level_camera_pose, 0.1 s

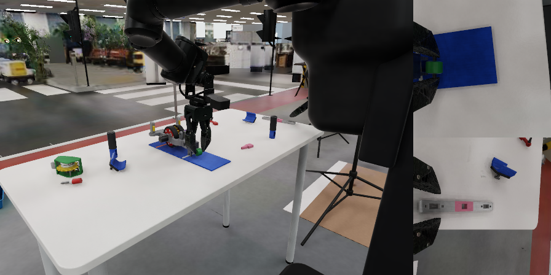R 430 359 1329, -56 71 42, 60 0 80, 40. L -28 369 894, -1 100 1, -76 0 -65, 33. Camera 403, 0 34 94, 100 0 0
R608590582444571542560500580040 L493592473499600501424500435033

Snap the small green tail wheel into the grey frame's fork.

R607590582444571542560500580040 L493594473499600500424500436000
